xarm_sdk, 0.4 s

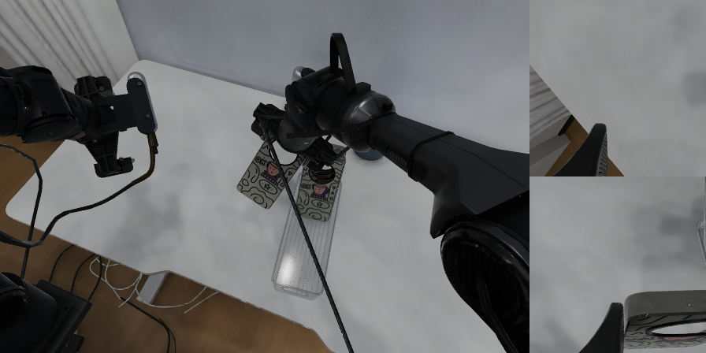R 383 49 237, 32 24 -92, -16 -94 -30, 80. L 288 318 273, 50 21 -84, -67 -51 -54, 97. Camera 19 -41 713, 51 19 -84, 34 -94 0
right.set_servo_cartesian([383.3, 48.6, 236.6, -162.0, -15.4, -14.5])
right.set_gripper_position(690)
left.set_servo_cartesian([288.1, 317.6, 273.4, -147.4, -6.7, -56.8])
left.set_gripper_position(839)

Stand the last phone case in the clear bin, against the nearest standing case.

right.set_servo_cartesian([401.4, -20.2, 240.5, -179.7, -28.2, 4.1])
right.set_gripper_position(593)
left.set_servo_cartesian([288.8, 317.3, 273.9, -147.5, -6.8, -56.5])
left.set_gripper_position(848)
